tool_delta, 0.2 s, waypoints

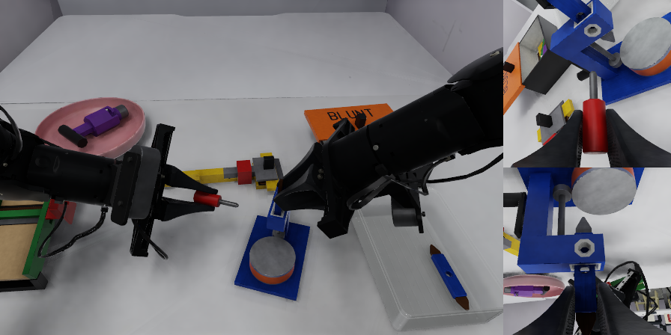R 45 294 278, -69 70 18, -26 -1 -97, 16. L -61 338 311, 87 45 21, -20 70 -68, 15. Camera 427, 0 67 74, 100 0 0

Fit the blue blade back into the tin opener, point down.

R506499505501500500484 L500500500500500500485
